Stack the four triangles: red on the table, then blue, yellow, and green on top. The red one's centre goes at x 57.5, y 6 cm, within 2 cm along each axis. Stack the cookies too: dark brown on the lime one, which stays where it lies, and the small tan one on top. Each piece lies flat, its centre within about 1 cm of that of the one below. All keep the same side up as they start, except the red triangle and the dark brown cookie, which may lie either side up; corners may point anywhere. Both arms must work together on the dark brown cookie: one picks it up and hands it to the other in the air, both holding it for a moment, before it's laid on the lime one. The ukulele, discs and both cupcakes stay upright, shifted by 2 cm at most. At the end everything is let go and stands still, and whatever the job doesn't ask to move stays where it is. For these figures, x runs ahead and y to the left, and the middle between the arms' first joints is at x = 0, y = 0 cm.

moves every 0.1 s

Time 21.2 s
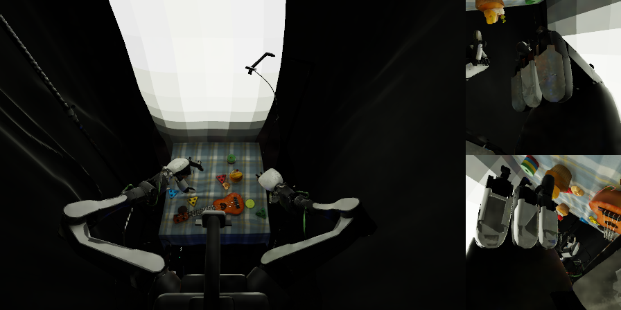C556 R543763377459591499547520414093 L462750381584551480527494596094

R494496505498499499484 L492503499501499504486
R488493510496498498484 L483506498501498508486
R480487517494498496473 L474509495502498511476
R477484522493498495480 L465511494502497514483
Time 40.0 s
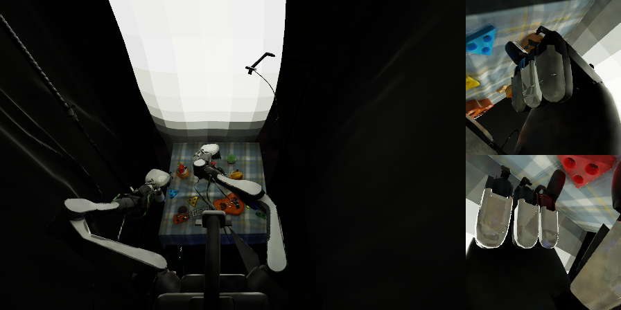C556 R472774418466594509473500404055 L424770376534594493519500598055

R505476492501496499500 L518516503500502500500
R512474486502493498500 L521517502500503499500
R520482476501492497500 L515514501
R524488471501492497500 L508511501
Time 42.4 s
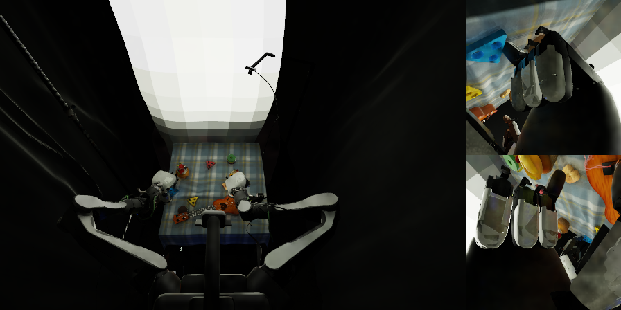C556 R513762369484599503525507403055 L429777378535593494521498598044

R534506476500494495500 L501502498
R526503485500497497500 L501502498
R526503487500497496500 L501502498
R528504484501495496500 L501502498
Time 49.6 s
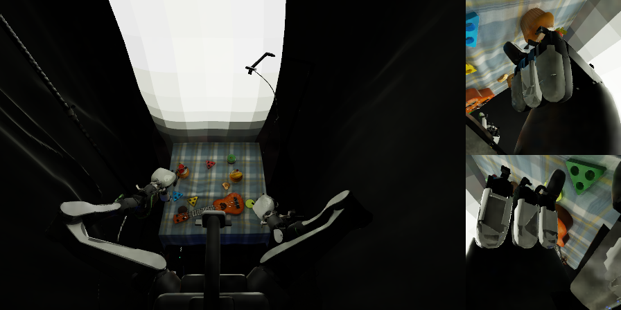C556 R546768348501600500547500412055 L431767375537593494525497597051

L500504497
L502506498
L502508498
L502507498
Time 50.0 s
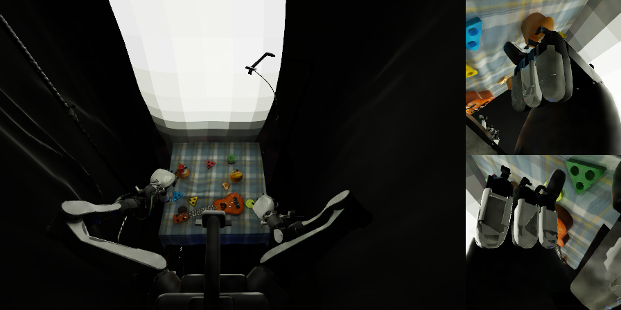C556 R546768348501600500547500412055 L431768375536593494524497597052

L503504498
L502502499
L502501499
L502501499
L502501499
L502501499
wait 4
L504506499500502500500
L508511499499504501500
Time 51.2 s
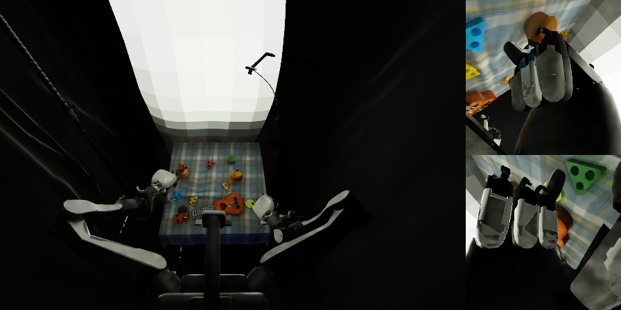C556 R546768348501600500547500412055 L432769375536593494525497597052

L508511498499503501500
L507510499499502500500
L507509499499502500500
L506509499
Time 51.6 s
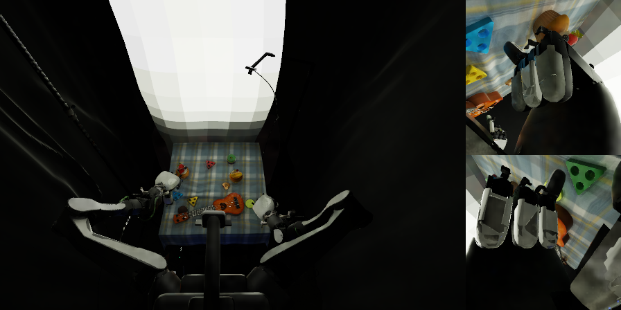C556 R546768348501600500547500412055 L435773374535593491529498596052

L505507499499502500500
L503507500
L500508501
L499509500
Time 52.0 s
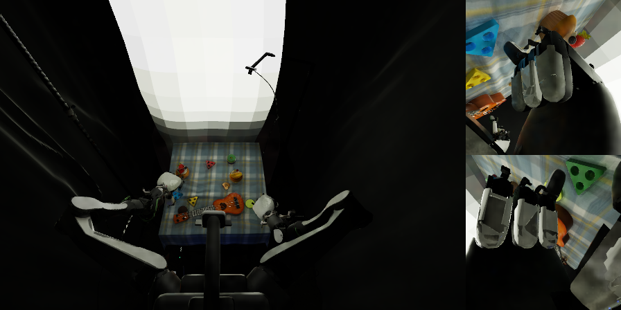C556 R546768348501600500547500412055 L436775374535593490530499595052

L499507500
L499506500
L499504500500500500470
L500502500500500500470
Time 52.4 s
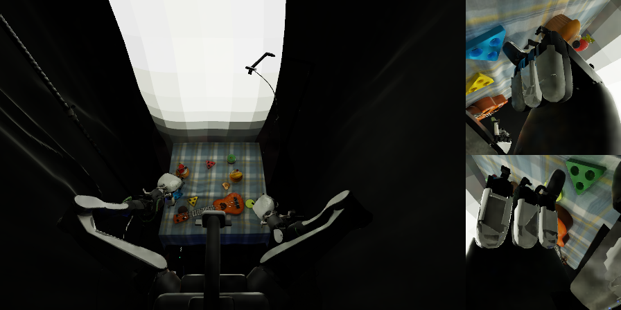C556 R546768348501600500547500412055 L436777374535593490530499595046

L500501501500500500478
L500500501500500500484
L499500500500500500484
L499500500500499500484
hold
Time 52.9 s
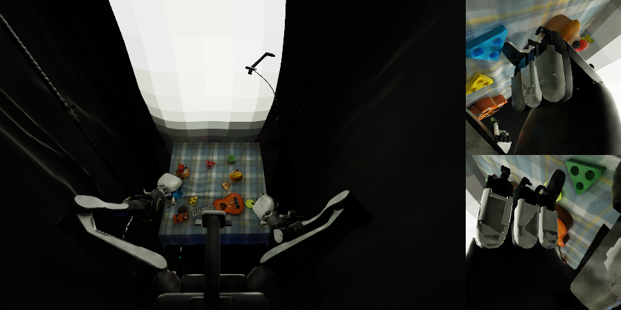C556 R546768348501600500547500412055 L436777374535593490530499596044

hold
hold
hold
L500495500
L500489500
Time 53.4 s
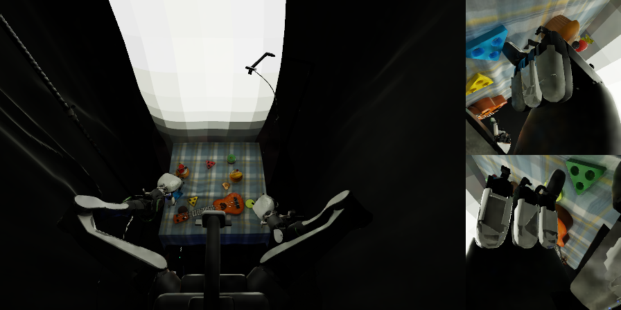C556 R546768348501600500547500412055 L436777374535593490530499595044

L505481503501504499490
L508475508503508497490
L515475516504511496490
L519479521505512496490
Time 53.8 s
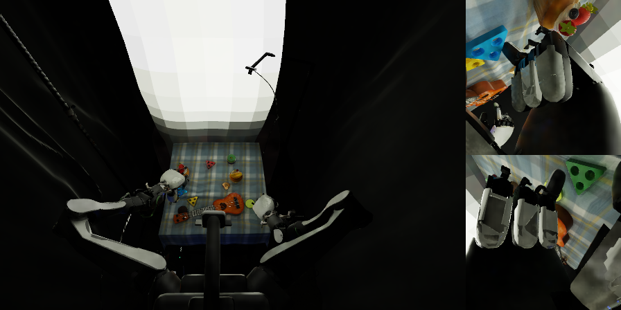C556 R546768348501600500547500412055 L441770375538592487540496591044

L516484521505509496490
L517489524504508497490
L522492525503510497490
L526492528503510497490
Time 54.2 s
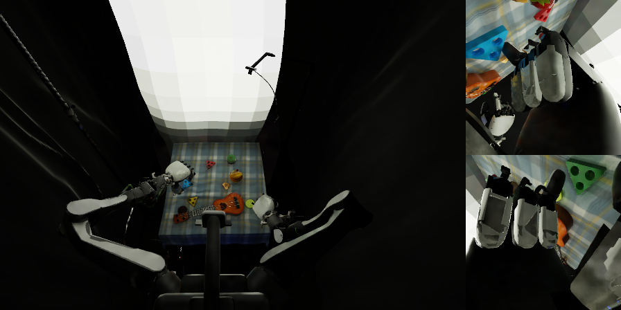C556 R546768348501600500547500412055 L448765383540591486553490584044

L525494532503509497490
L524497535502508498490
L523499537501507499490
L523499538501505500490
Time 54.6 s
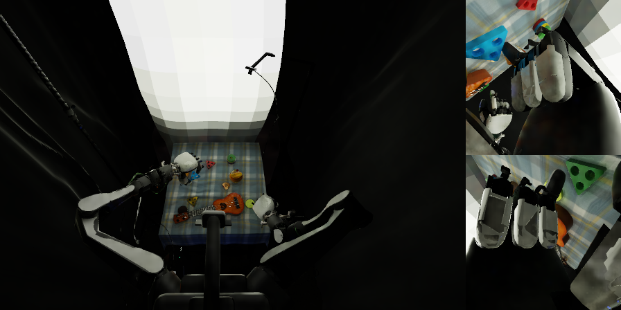C556 R546768348501600500547500412055 L456764393540590482563487577044

L524500539501504501490
L525500538500504502490
L526500537500503503490
L525499535500502503490
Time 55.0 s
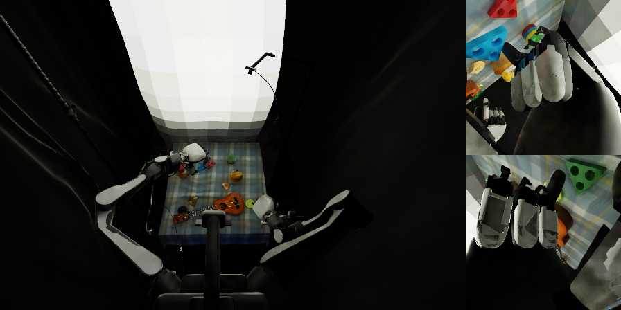C556 R546768348501600500547500412055 L464764406536591479567491573043

L524499530500501503490
L520499525500501502490
L517498519499501503490
L514498515499500503490
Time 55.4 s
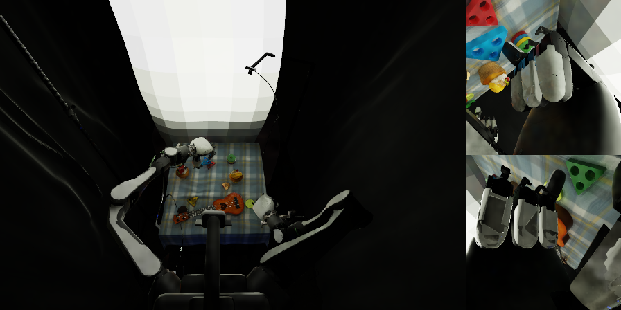C556 R546768348501600500547500412055 L470764416530593477568496573043

L512497514500500503490
L511498511
L509499509499500502490
L506499505
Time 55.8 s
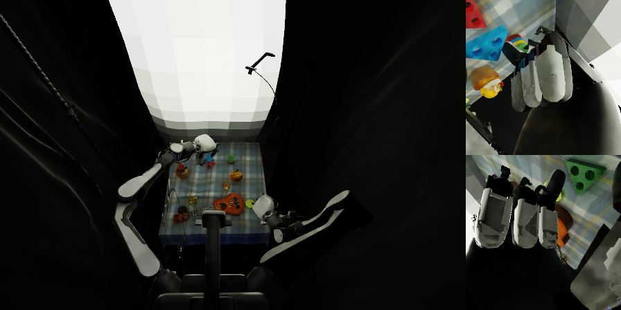C556 R546768348501600500547500412055 L473764420527593476568499573043

L505501503
L503505501
L501508500
L500506499
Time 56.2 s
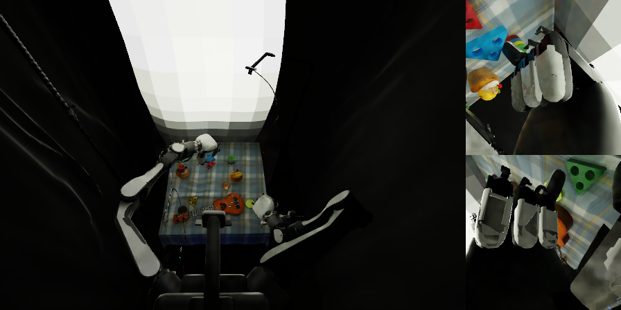C556 R546768348501600500547500412055 L474765420527593476568499573043

L500503499
hold
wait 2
L499507500
L499513500
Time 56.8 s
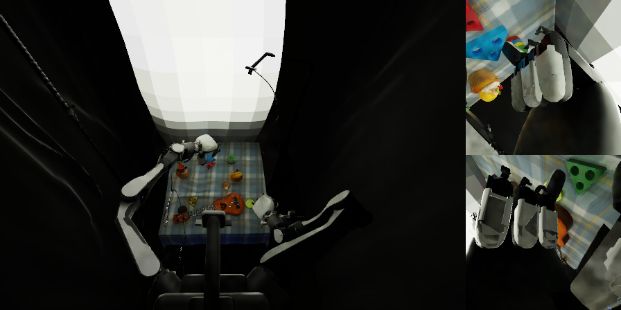C556 R546768348501600500547500412055 L474766421527593477568498573043

L499513499
L499512498
L500510499
L500509499
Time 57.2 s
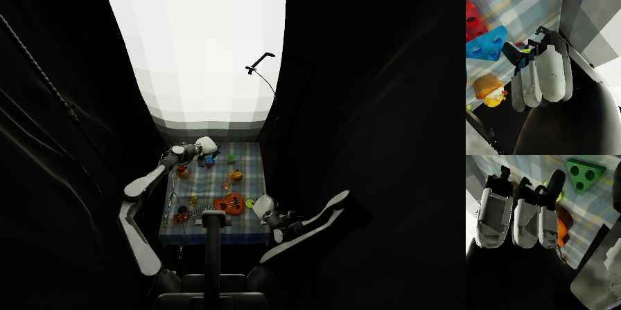C556 R546768348501600500547500412055 L474770420527593476568499573043

L499509499
L500509499
L500509500
L500506500
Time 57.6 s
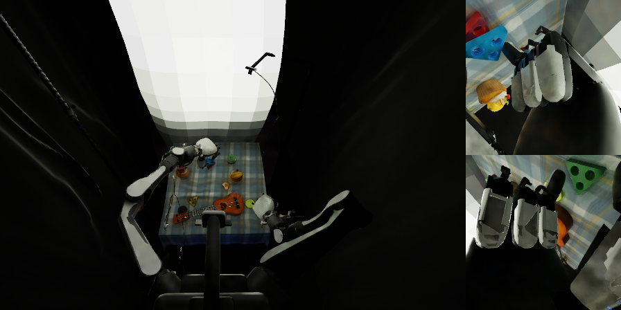C556 R546768348501600500547500412055 L473773420527593476568499573043

L500504499
L501504499
L500503500500501500520
L500502499500501500520
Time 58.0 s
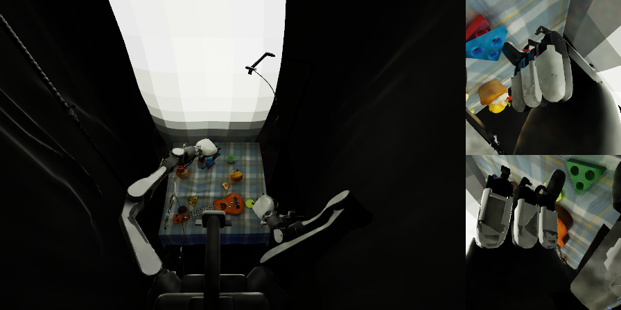C556 R546768348501600500547500412055 L473774420527593476569499573046

L500500500500500500515
L500500500500500500509
L500500500500500500507
L500500500500500500505
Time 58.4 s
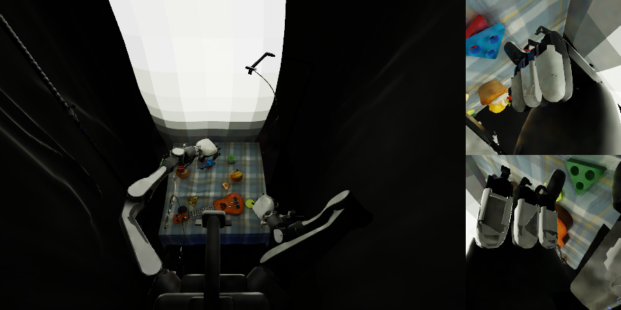C556 R546768348501600500547500412055 L474774420527593476569499573053

L500500500500500500505
L500500499500500500505
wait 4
L500491500
L500481500
L498478495502505500500
L494478491504508500500
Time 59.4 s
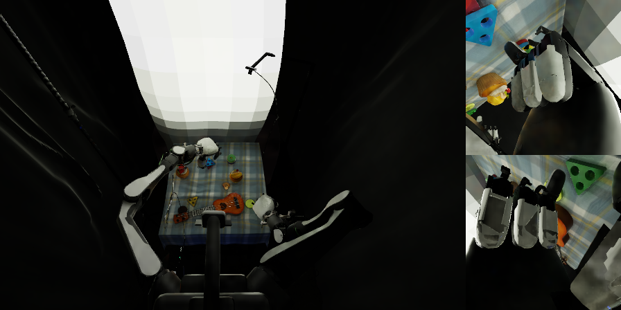C556 R546768348501600500547500412055 L475769418526594476572498570054

L488486478505513501500
L484491468506517502500
L482495462506519503500
L480497461506518503500
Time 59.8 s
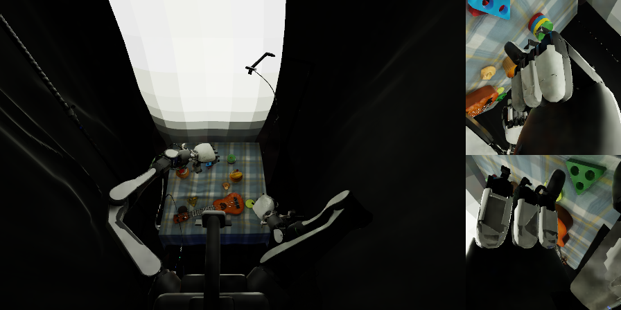C556 R546768348501600500547500412055 L471766408517597480586495550054

L485498475503510501500
L485498475502510501500
L485499470505514503500
L489499475503511502500
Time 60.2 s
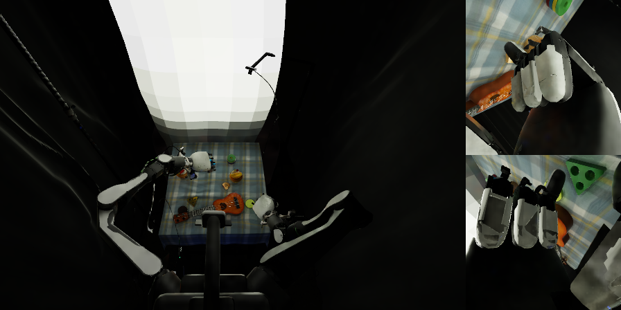C556 R546768348501600500547500412055 L467766399512598484593495537054

L488499473503511501500
L485499470506515502500
L487500474503511502500
L487500473503511502500
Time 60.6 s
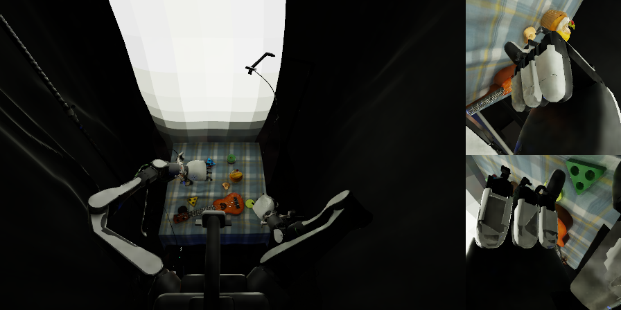C556 R546768348501600500547500412055 L462766388507599488598495519054

L486499470505514502500
L488499474503511501500
L488500477503509501500
L489500479504510502500
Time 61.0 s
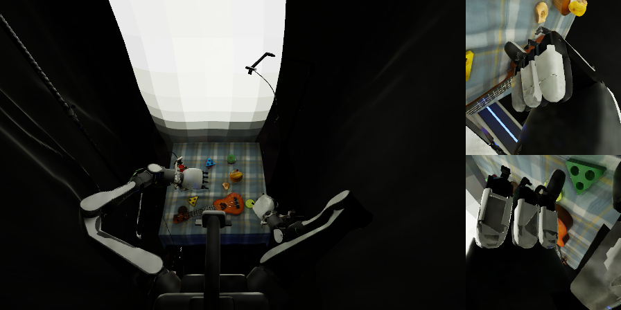C556 R546768348501600500547500412055 L459766379504600494600496503054

L490500476503511502500
L492500483502507501500
L493501487502506501500
L493501489502506501500
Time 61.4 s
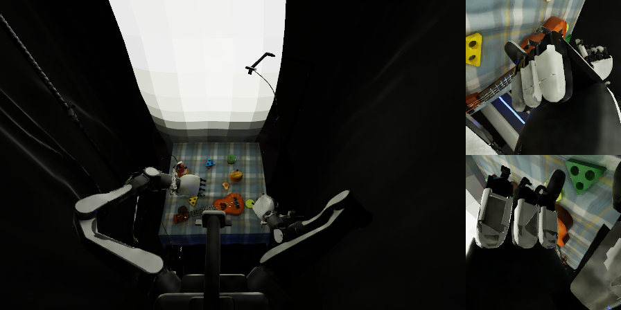C556 R546768348501600500547500412055 L456766373502600498600498492054

L495501489502506501500
L496501491501505501500
L497501493501503500500
L498503496
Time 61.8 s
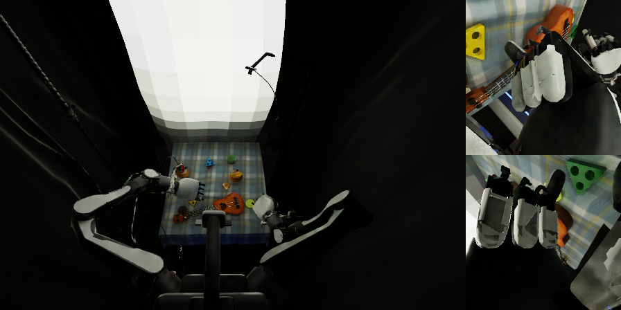C556 R546768348501600500547500412055 L455767371501600500599499487054

L498506498
L498508499
L499506500
L499503500
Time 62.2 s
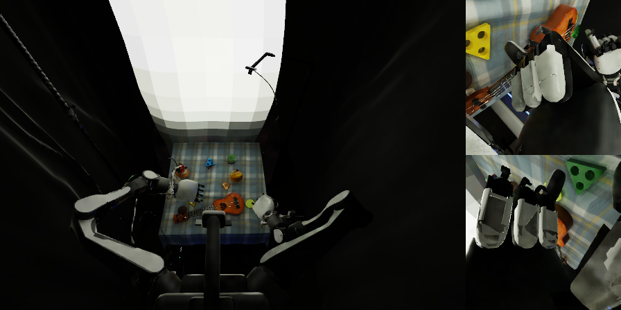C556 R546768348501600500547500412055 L454769370501600500599499487054

hold
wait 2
L500506499
L501512498500500501500
L500511497
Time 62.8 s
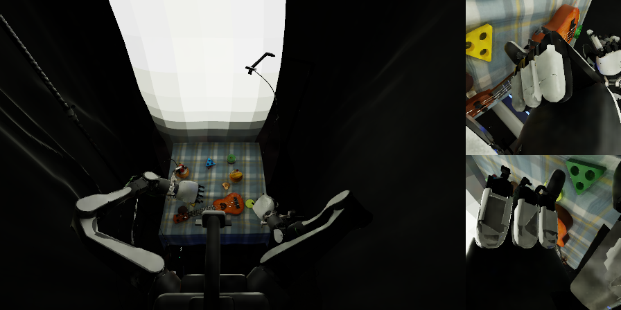C556 R546768348501600500547500412055 L454771370501600500599499487054

L501510498
L500509498
L500510498
L500507498
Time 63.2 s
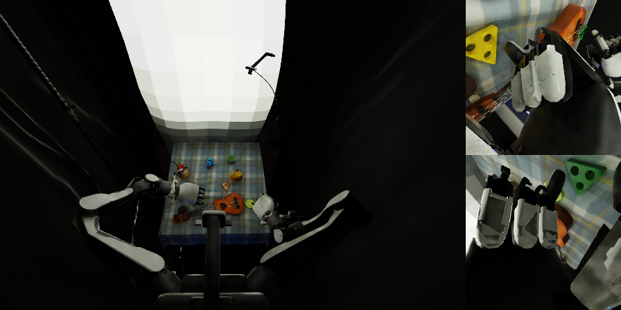C556 R546768348501600500547500412055 L455774369501600500599499486054

L500507500
L499507501
L499508500
L500507500
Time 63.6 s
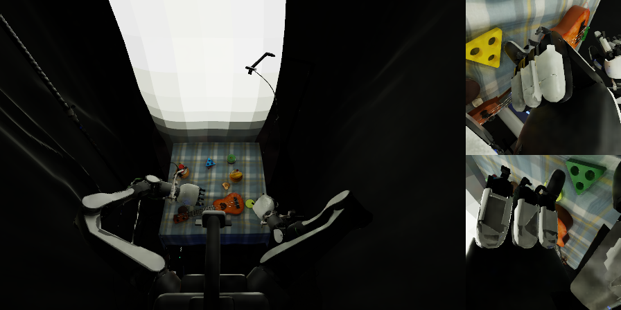C556 R546768348501600500547500412055 L455776369501600500599500487054

L500506500
L500504501499500500468
L500503500500501501468
L501502500500501501476
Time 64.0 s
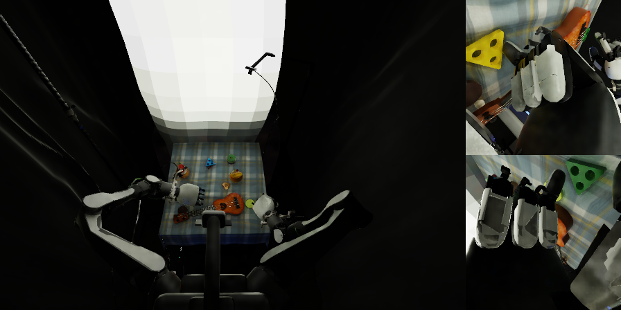C556 R546768348501600500547500412056 L454777369501600500599499487044

L501502499500501500483
L501502500500500500483
L501502499500500500483
L500502499
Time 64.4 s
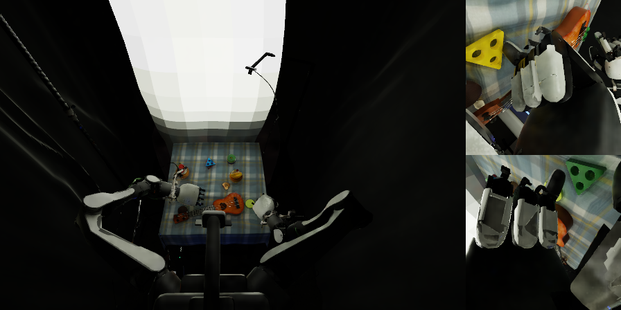C556 R546768348501600500547500412056 L455777369501600500599499487044

hold
hold
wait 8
L500496499
L500490499
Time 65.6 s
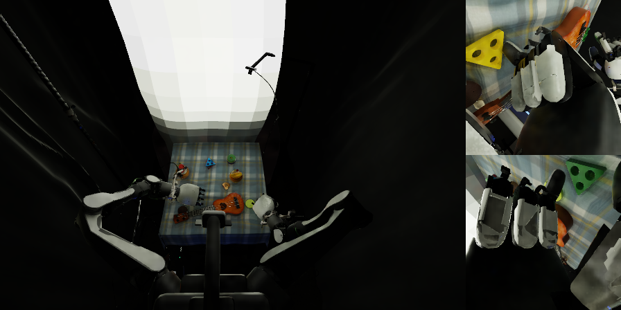C556 R546768348501600500547500412056 L455777369500600500599500487044

L503483509500496501490
L507476519500492499490
L511476532502489498490
L512481538502488498490
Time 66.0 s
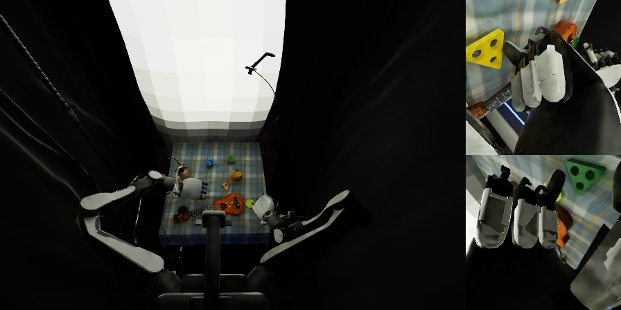C556 R546768348501600500547500412056 L457772375499600497600501496044

L512485538502488499490
L515487538502488499490
L517488538502488498490
L516489538502488498490
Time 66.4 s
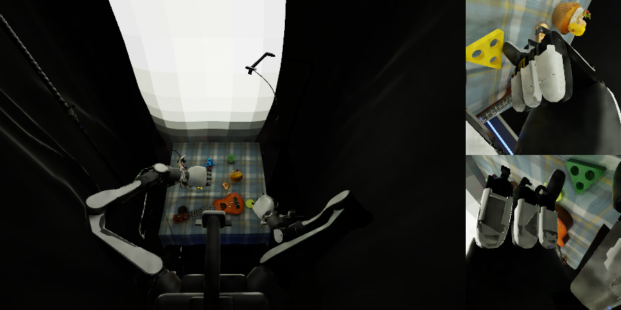C556 R546768348501600500547500412056 L462769388499600498599501513044

L515490538501488499490
L516490538501488499490
L517489538502489498490
L517489537502489498490
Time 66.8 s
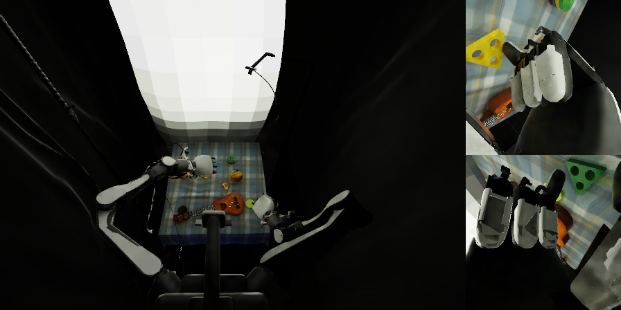C556 R546768348501600500547500412056 L467767401499600499596501528044

L516490536501489499490
L514491532501490499490
L512492525501492498490
L509493520501493498490
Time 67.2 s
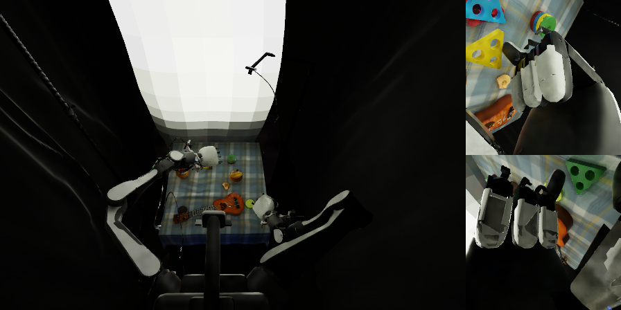C556 R546768348501600500547500412056 L472766410499600499592501539044

L507494517501494499490
L505494516501494499490
L505494513501495499490
L503494511500496499490
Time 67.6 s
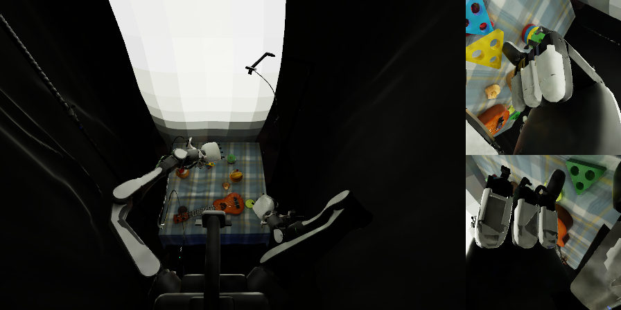C556 R546768348501600500547500412056 L474765416499600499589501546044

L502494509
L501498506
L500501503
L499504501
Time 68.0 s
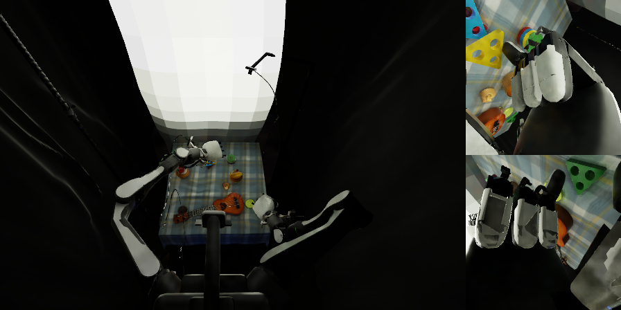C556 R546768348501600500547500412056 L475766418500600500588500547044

L498503500
L497500501
L497496502
L498495502
L498496502
L498496502
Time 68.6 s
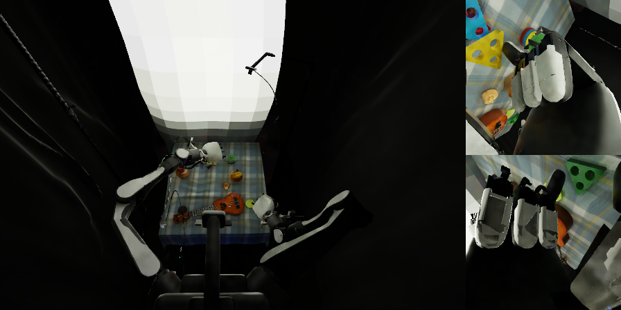C556 R546768348501600500547500412056 L475767417500600499588501547044

L497497501
L498498501
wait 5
L497504505
L494507508
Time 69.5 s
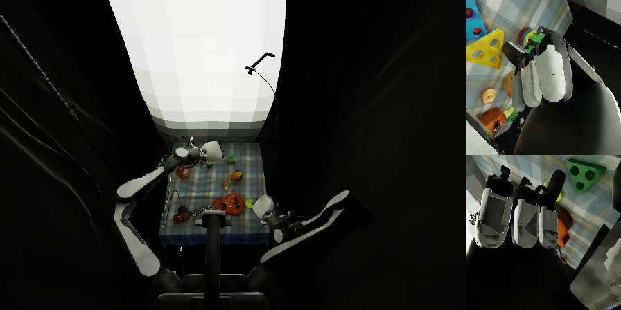C556 R546768348501600500547500412056 L475766418501600499588500547044

L493507508
L495508505
L499508504
L499508504
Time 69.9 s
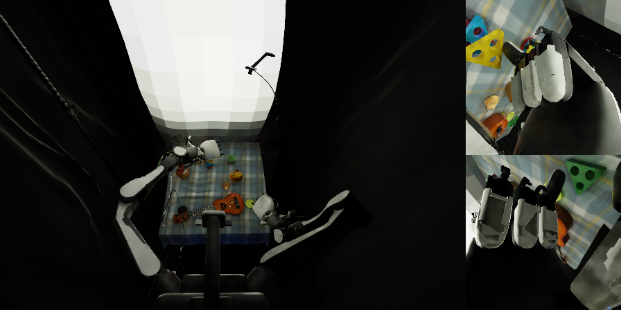C556 R546768348501600500547500412056 L472768421501600500588499548044

L498507503
L500507501
L501508500
L501508499
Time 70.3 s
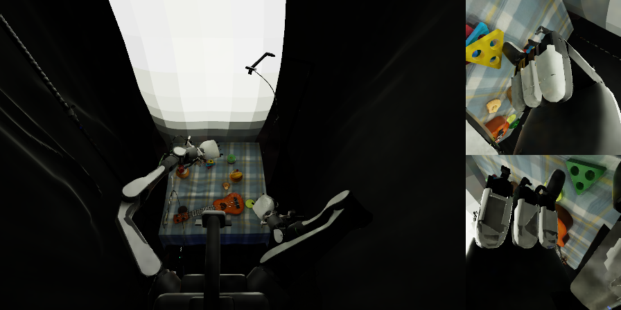C556 R546768348501600500547500412056 L472770422501600500588499548044

L501508498
L501505499500501500519
L500503499500500500519
L500502499500500501515
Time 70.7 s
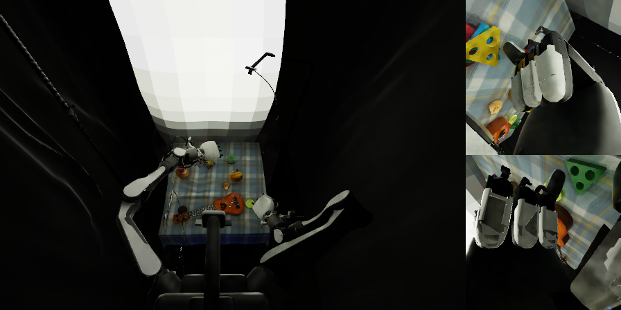C556 R546768348501600500547500412056 L472771422501600500588499548048

L500502499500500501509
L500501500500500500507
L501501499500500500506
L500501499500500500505
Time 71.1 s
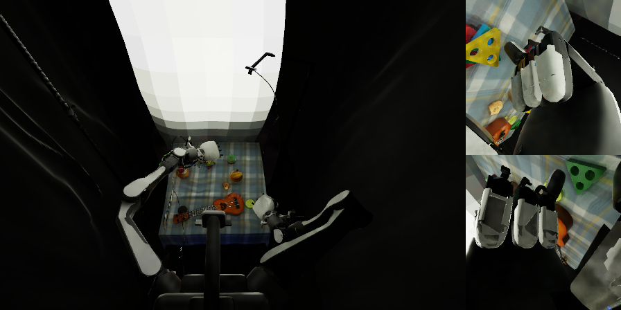C556 R546768348501600500547500412056 L472772422501600500588499548053

hold
hold
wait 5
R494505504500499501496 L500491500
R488511507500498501500 L500481500
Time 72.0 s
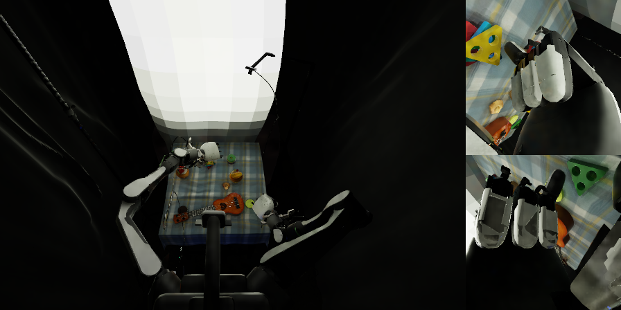C556 R545769349501600501547501412056 L473771421500600499588501547054

R483515509499497501500 L496477492501496498500
R481517507498496501500 L488475485503491497500
R487514504499497501500 L479482474502487498500
R494511500 L475488467501486499500
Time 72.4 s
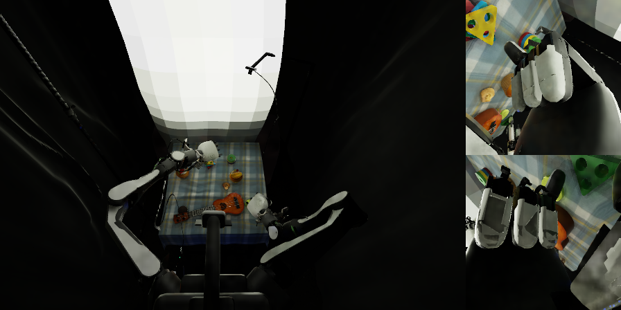C556 R540774352500600500550500414056 L470764415503600502582496557054

R498509499 L474490466500486499500
R499507500 L475491465500486500500
R499506500 L474491465500485501500
R500506500 L476492465500486502500
